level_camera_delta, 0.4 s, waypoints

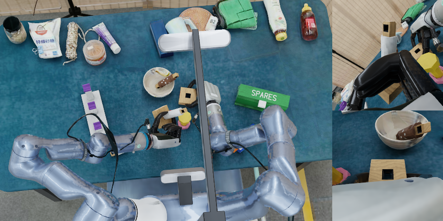R 85 1447 595, -76 64 11, 14 0 99, 63, tips -9 84 129, -23 135 146, -25 79 89, -39 79 74, -58 82 68. L 12 1317 479, 14 16 98, 67 71 -21, 23, tips 3 97 119, 24 117 143, 24 77 86, 39 75 74, 56 75 66. Camera 1474, 0 94 35, 100 0 0

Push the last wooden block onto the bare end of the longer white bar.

R505372494534492533454t500500500m500500500 L500499499500500500477t500500500i500499500m500500500
